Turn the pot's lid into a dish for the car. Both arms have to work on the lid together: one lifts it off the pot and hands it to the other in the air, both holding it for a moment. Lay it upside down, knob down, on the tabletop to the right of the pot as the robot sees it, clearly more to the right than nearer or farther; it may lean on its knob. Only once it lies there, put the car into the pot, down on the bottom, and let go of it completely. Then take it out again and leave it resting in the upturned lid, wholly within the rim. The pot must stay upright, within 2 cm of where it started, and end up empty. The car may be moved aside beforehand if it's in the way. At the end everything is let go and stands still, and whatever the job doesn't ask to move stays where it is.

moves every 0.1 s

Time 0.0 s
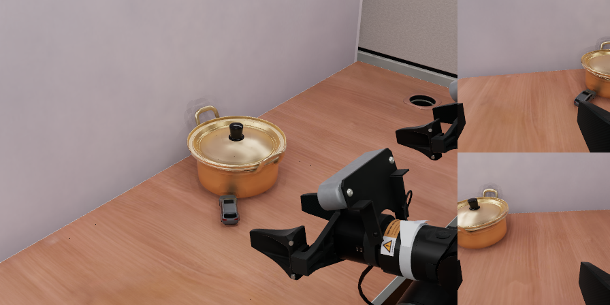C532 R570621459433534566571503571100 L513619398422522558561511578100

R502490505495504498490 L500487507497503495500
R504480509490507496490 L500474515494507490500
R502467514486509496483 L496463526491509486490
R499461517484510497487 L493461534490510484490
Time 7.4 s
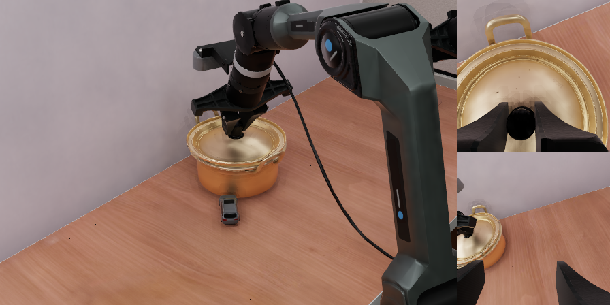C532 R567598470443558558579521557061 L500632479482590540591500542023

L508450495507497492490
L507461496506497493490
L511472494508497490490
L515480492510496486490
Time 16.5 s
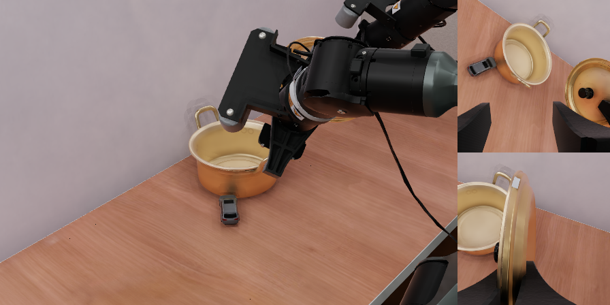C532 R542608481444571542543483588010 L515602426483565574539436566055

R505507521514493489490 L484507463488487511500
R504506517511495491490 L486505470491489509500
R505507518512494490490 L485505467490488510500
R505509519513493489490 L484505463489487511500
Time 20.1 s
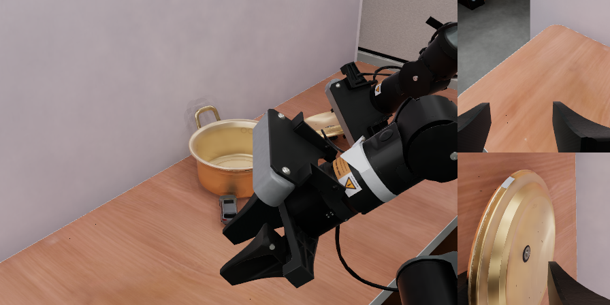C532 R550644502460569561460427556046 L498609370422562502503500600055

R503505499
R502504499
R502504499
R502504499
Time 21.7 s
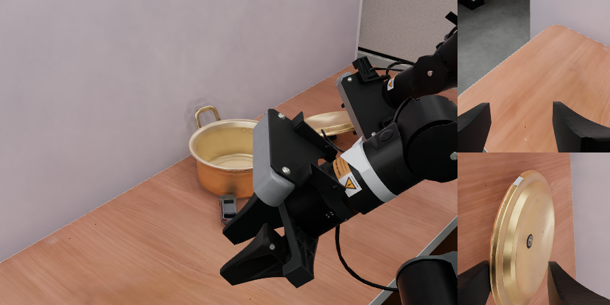C532 R554638496460568562463427557046 L498609370422562502503500600055

R504462471490503505505
R490461480485506508505
R480458484482509509505
R478454484481511511500
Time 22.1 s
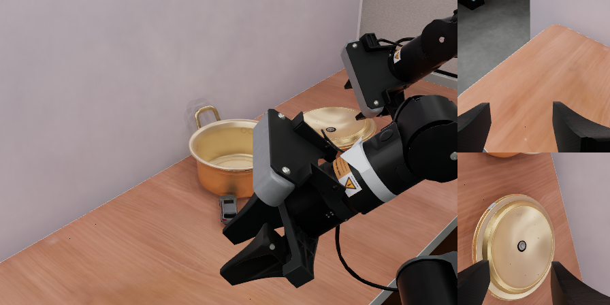C532 R551625489458574553474434571052 L498609370422562502503500600055

R481457481481513510500
R484462478481513508500
R485470477482514508500
R486475478483514507500
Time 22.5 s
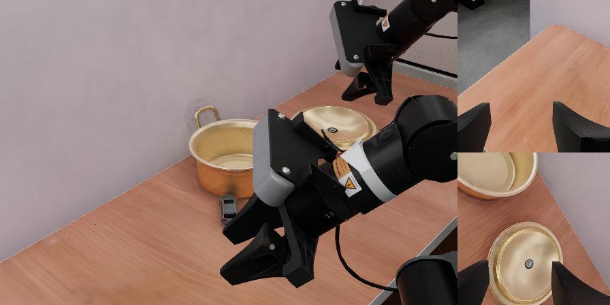C532 R545614483458580543492449586053 L498609370422562502503500600055

R485481480484516506500
R484486481485517506500
R482493483485518505500
R481498485486519505500
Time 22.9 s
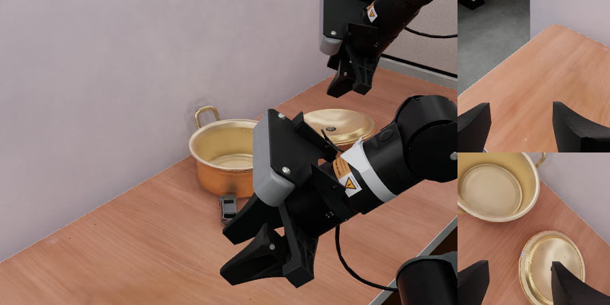C532 R539611476460584537513465593053 L498609370422562502503500600055

R481500486487520505500
R480500486488520505500
R480499486489521505500
R480498485490521505500
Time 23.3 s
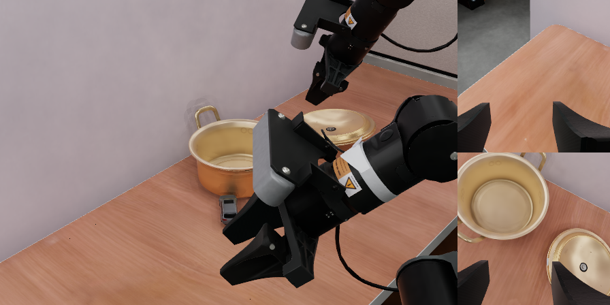C532 R532612471463587534536480591053 L498609370422562502503500600055

R481498485491521505500
R481498485492522505500
R481498484492522506500
R481497484493522506500
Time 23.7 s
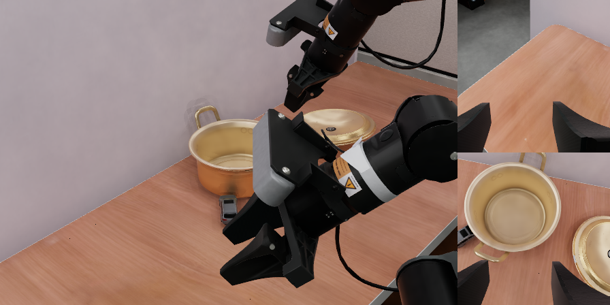C532 R525613465466588533558492581053 L498609370422562502503500600055

R481496483494522506500
R481496483494522507500
R481496483495523507500
R482496483496523508500
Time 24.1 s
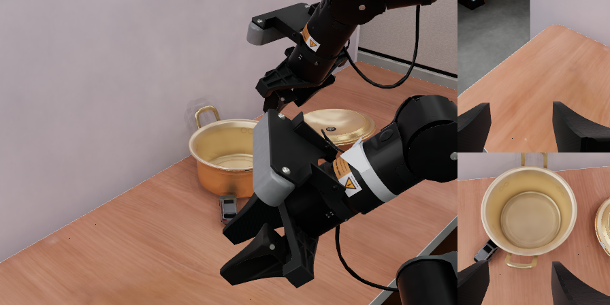C532 R517613458467588535577503564053 L498609370422562502503500600055

R482497482496523508500
R481498482496522508500
R480503481497523508500
R479508480497523507500
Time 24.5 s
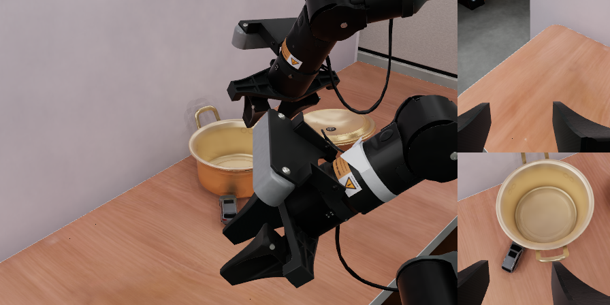C532 R510615450468587538590514542053 L498609370422562502503500600055

R480517481498521505500
R481524484498519503500
R484525487499516502500
R488526490500513500500
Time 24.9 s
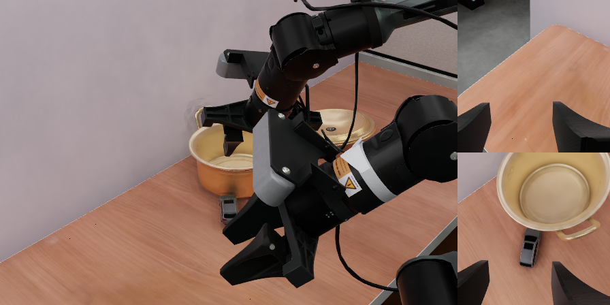C532 R504624444473587540596519522053 L498609370422562502503500600055

R491524493501510499500
R493521495501508498500
R494517496502506498500
R495511498502504499500
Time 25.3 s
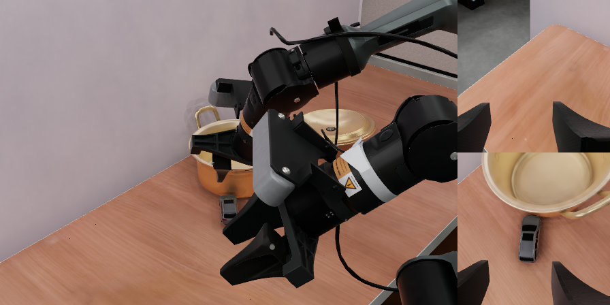C532 R501634441479588542598517513053 L498609370422562502503500600055

R497508499502503499500
R497505500502503499500
R497504499
R497503499502502499500
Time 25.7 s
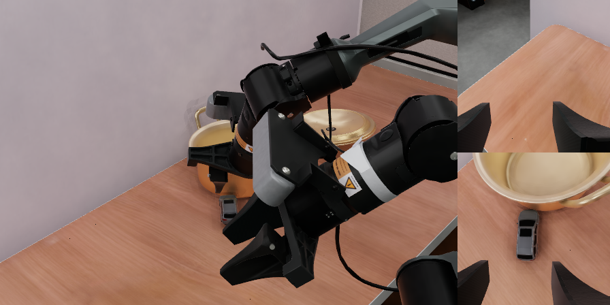C532 R501637440481588543598516510053 L498609370422562502503500600055

R498503499
R498503500
R498502500502502499500
R498500501
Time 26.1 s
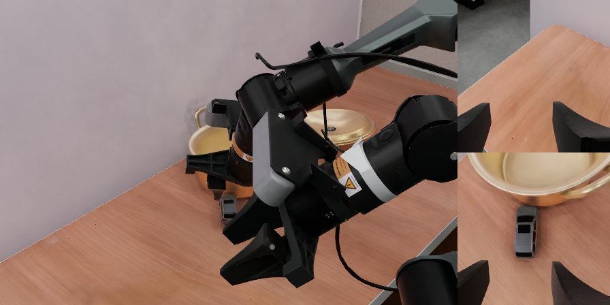C532 R500640440483588543598515508053 L498609370422562502503500600055

R498497501
R499495502
R500494502
R500494502
R500494502
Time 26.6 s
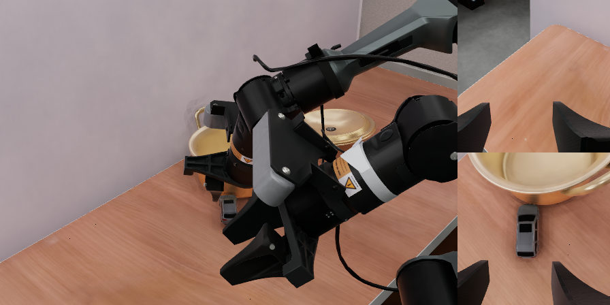C532 R500640439483588544598516507053 L498609370422562502503500600055

R501495502
R501497501
hold
hold
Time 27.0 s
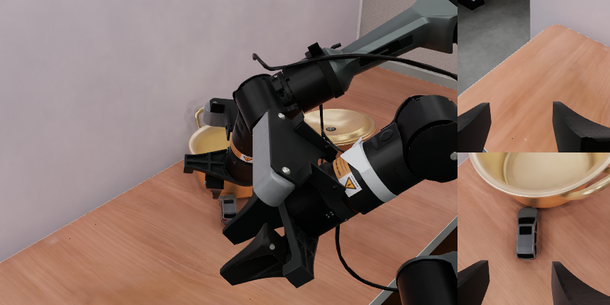C532 R500639440483588545599515507053 L498609370422562502503500600055

hold
hold
R497509506499499495500
R494518512498499489500
R496517510498500490500
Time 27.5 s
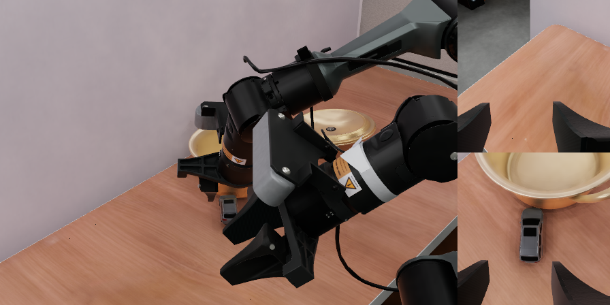C532 R498642441487589544599510510053 L498609370422562502503500600055

R500520512498501491500
R501520511498502494500
R500520510498501495500
R500519509498501495500
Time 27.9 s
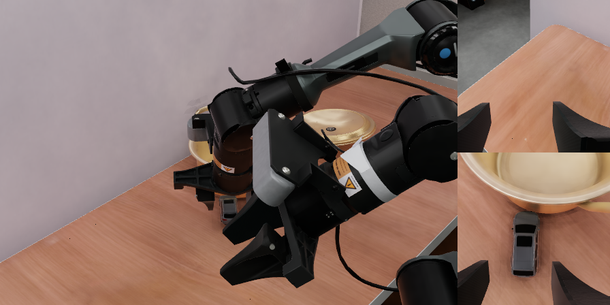C532 R498647444494590544600502510053 L498609370422562502503500600055

R500514506498501497500
R500511505
R500510505
R500510505498501499500
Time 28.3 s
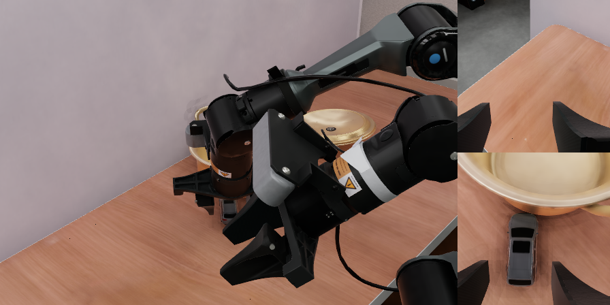C532 R498650446497590544600499509053 L498609370422562502503500600055

R499511505
R499512505
R498510504
R498508502
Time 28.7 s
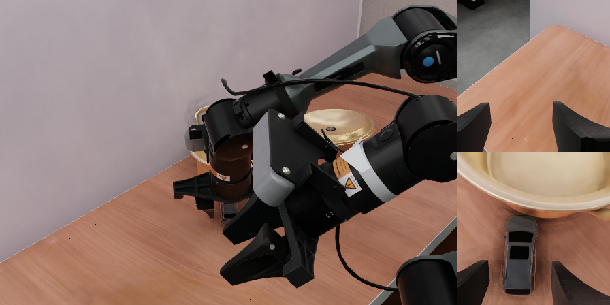C532 R498653447498590543600498509053 L498609370422562502503500600055

R499506501
R499505501
R500504501
R500504501
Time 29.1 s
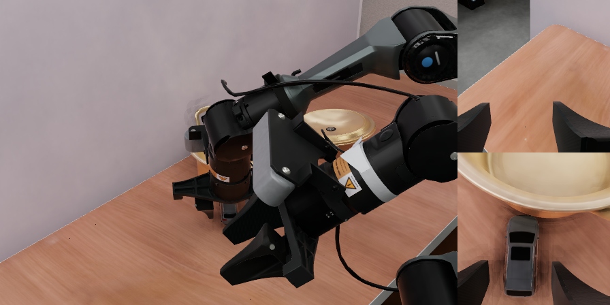C532 R497653447497590543600499509053 L498609370422562502503500600055

R500504501
R501503501
R502503500
R502502500
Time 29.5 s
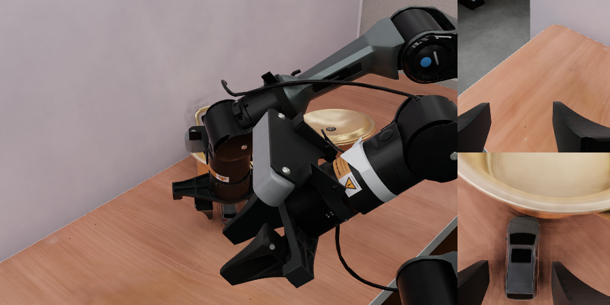C532 R497654448497591542600499509053 L498609370422562502503500600055

hold
hold
hold
hold
R500499500500500499460
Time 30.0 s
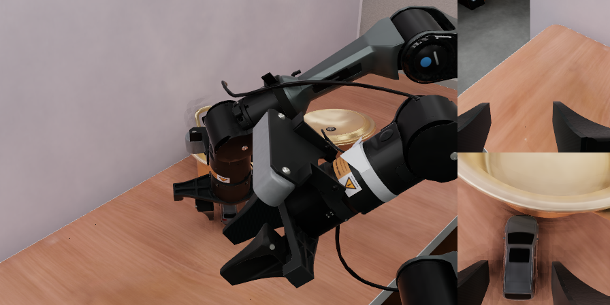C532 R498654448497591542600499509046 L498609370422562502503500600055

R500499500500500499460
R500499500500501500461
R499499500501501500471
R499499500501501500471
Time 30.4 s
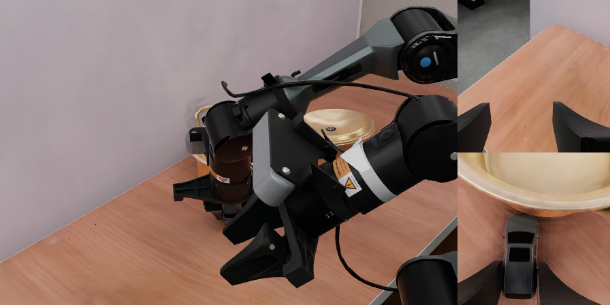C532 R498654447498591542600499509029 L498609370422562502503500600055

R500499500500500500471
R498488490501500502490
R496477481501500504490
R495459475502498509490
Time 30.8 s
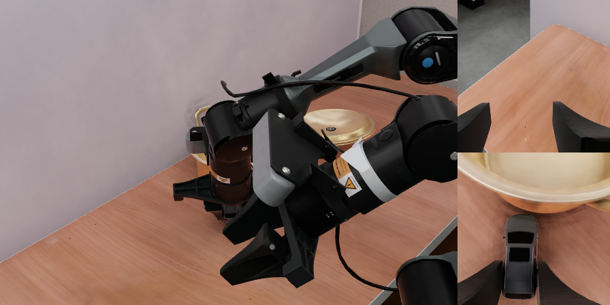C532 R498652445497590543600499508029 L498609370422562502503500600055

R492443472502495513490
R495442488501489513490
R500449507502484510490
R504467524502479504490
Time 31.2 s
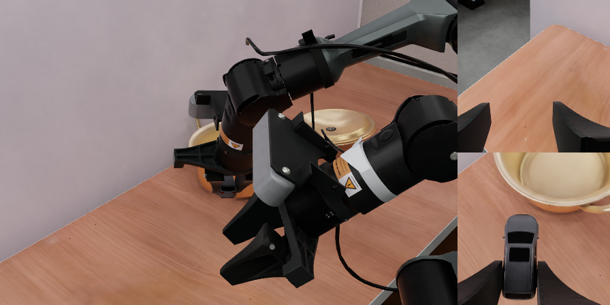C532 R497635441481589541597512519029 L498609370422562502503500600055

R504480534501476500490
R503489537501475497490
R504494536500475496490
R504496535499475495490
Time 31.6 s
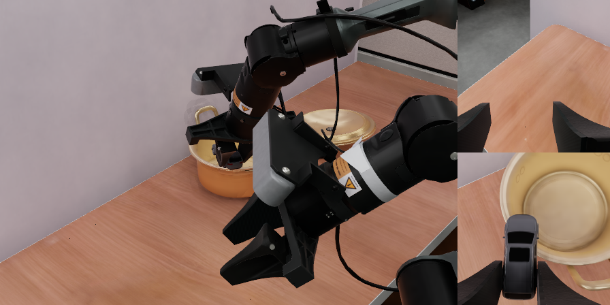C532 R499632454476590535590507543029 L498609370422562502503500600055

R504496535499475495490
R503496535499475495490
R502495534500475496490
R500497534500474497490
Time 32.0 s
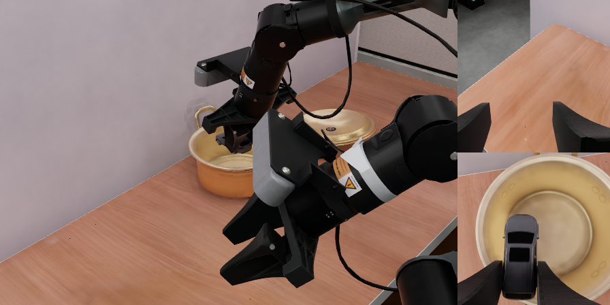C532 R502632466476594526576501565029 L498609370422562502503500600055

R499501534500474497490
R498514530500476497490
R497524525500478498490
R496519516500485500490
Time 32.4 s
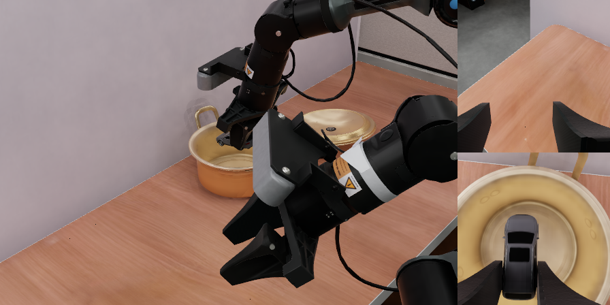C532 R503638475477596518558499582029 L498609370422562502503500600055

R495520508500490502490
R495520502501493503490
R495521501501495503490
R496519501501496502490
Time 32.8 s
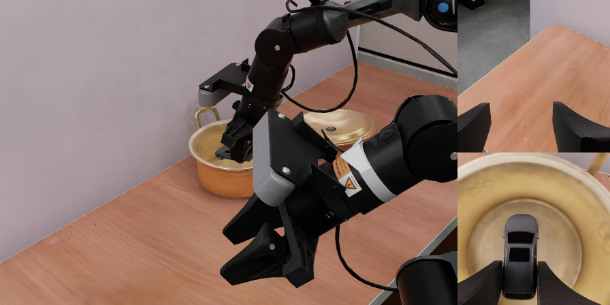C532 R503645476476596515551499586029 L498609370422562502503500600055

R496514501501497502490
R496510502501498503490
R496508502501499503490
R496508502501500503490
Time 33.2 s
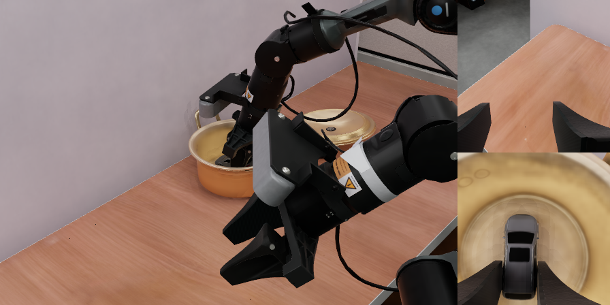C532 R503649476475596515550499587029 L498609370422562502503500600055

R497508502
R497508502
R497507501
R497504501
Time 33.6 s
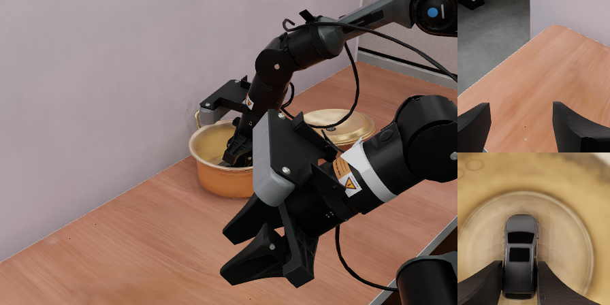C532 R503652476475596515550500587029 L498609370422562502503500600055

R497501501
R497500501
R497500501
R498500501
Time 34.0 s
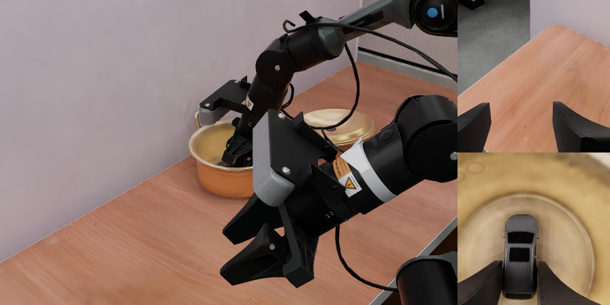C532 R502652476474595515549500587029 L498609370422562502503500600055

hold
hold
hold
hold
R500500500500500500515
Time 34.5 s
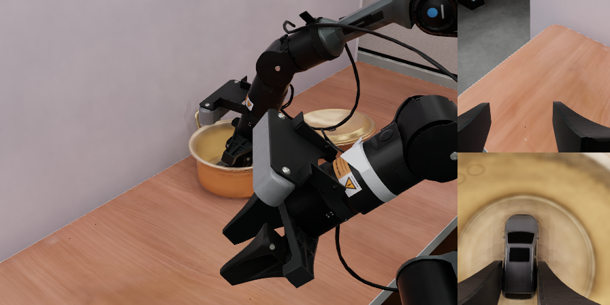C532 R502652476473595515549500587030 L498609370422562502503500600055

R500500500500500500515
R500500500500500500513
hold
hold
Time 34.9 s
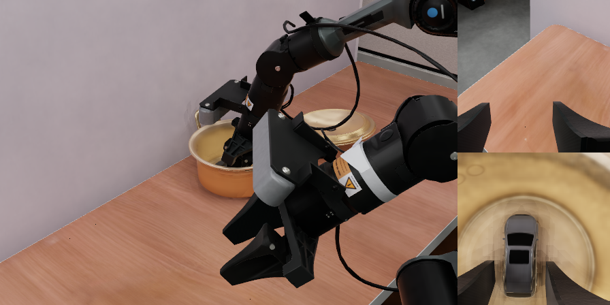C532 R502652477473595516549500587043 L498609370422562502503500600055

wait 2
R500491500
R500482500
R500476500
R499472500
R499478500
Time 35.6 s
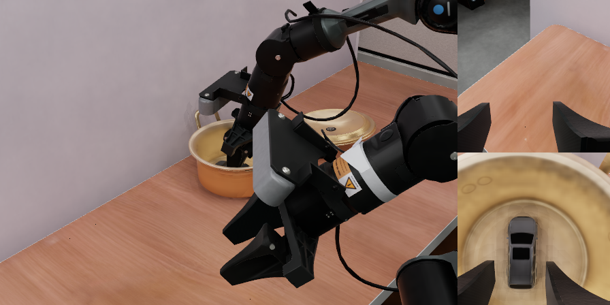C532 R502647477473595515550500587043 L498609370422562502503500600055

R500486500
R500492500
R499494500
R499494500
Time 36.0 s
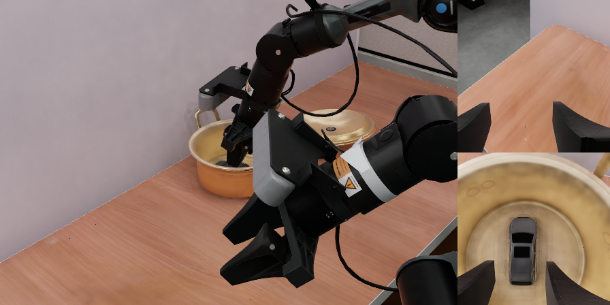C532 R502646476474595515550500587043 L498609370422562502503500600055

R499494501
R499496500
R500498500
hold
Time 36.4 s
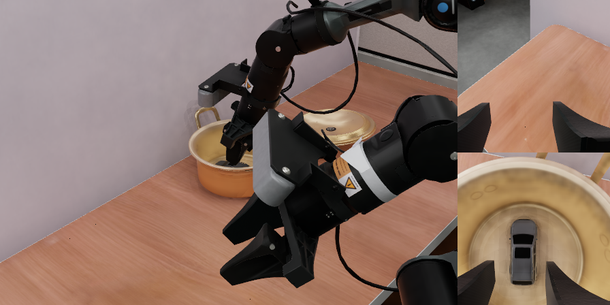C532 R502645477473595516550500587043 L498609370422562502503500600055

hold
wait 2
R497508502499500498500
R495513503498500497500
R493517504498500497500
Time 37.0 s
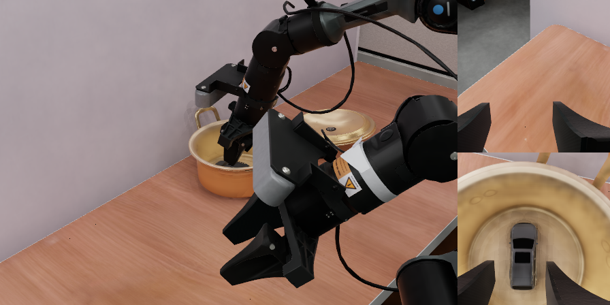C532 R501646477474595515550500587043 L498609370422562502503500600055

R495517503498500497500
R496516503498500497500
R497513502498500497500
R497512502
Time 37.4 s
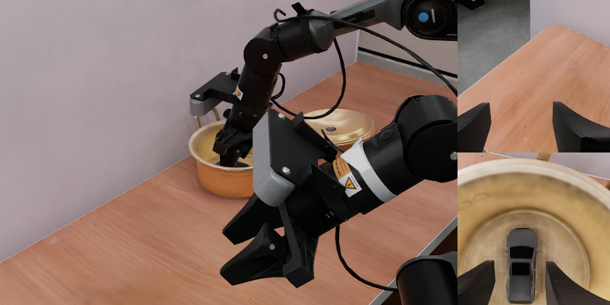C532 R499650478476596513550500587043 L498609370422562502503500600055

R497512502
R497512502499500498500
R497512502
R498509502
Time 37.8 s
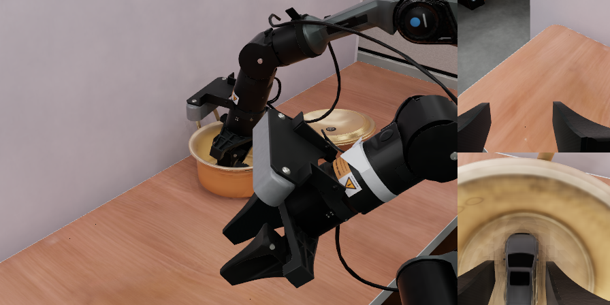C532 R498652479478597513550500587043 L498609370422562502503500600055

R500507501
R500505501
R500505500
R500505500
R500505500
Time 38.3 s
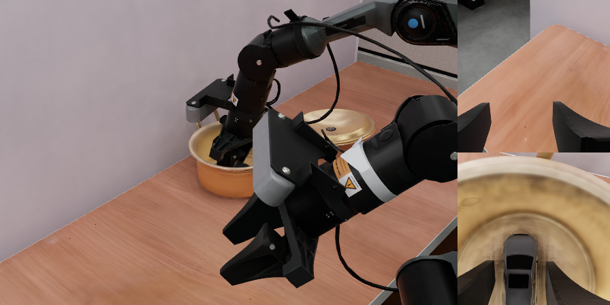C532 R498653479478597512550500587043 L498609370422562502503500600055

R500504500
hold
hold
hold
hold
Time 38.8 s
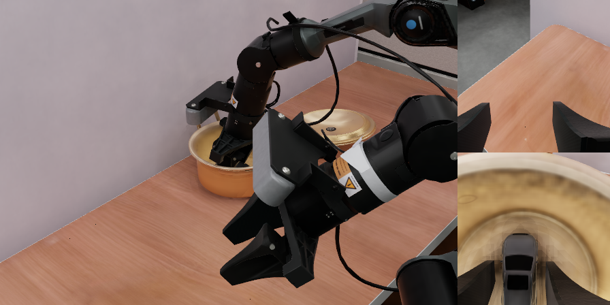C532 R498654479479597512550500587043 L498609370422562502503500600055

R500499500500500500460
R500499500500500499460
R500500500500500499471
R500500500500500500471
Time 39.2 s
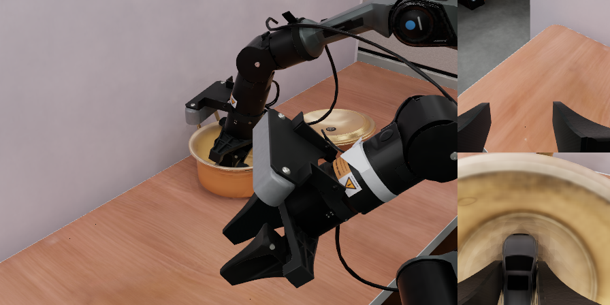C532 R498654479479597512550500587029 L498609370422562502503500600055

R500500499499500500471
R500486499500501500490
R500473500
R502455502500503501490
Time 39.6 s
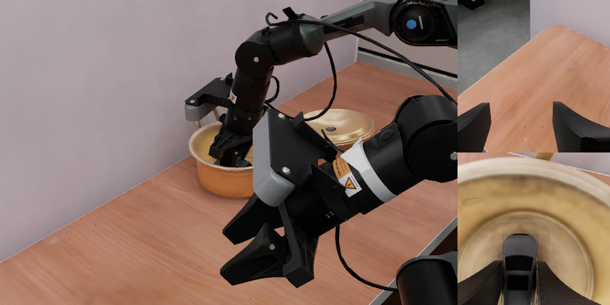C532 R498650479480597511550500587029 L498609370422562502503500600055

R503441503500504502490
R514447511500507501490
R524460517500509500490
R529473519499509499490
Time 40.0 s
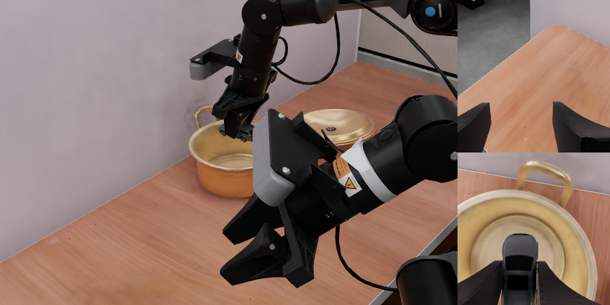C532 R502635482480597513556501583029 L498609370422562502503500600055

R532485522499509499490
R535492523499509498490
R535497523498509498490
R537501523498509498490
